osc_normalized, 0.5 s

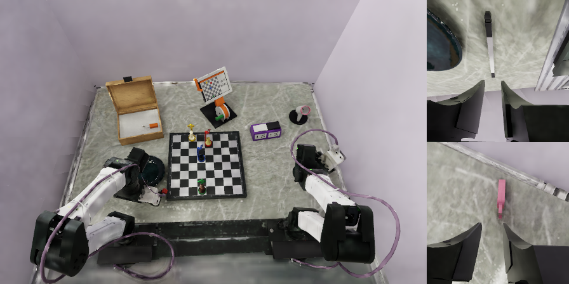R 217 -431 65, 37 -76 -54, -90 -43 -2, 34. L 146 327 68, 3 18 -98, -97 24 2, 25. Camera -173 22 953, 52 -4 -86, -4 -100 2

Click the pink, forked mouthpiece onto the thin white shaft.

[0.033, -0.086, -0.047, 0.001, -0.007, -0.011, 0.20, 0.000, 0.000, 0.000, 0.000, 0.000, 0.000, 0.41]
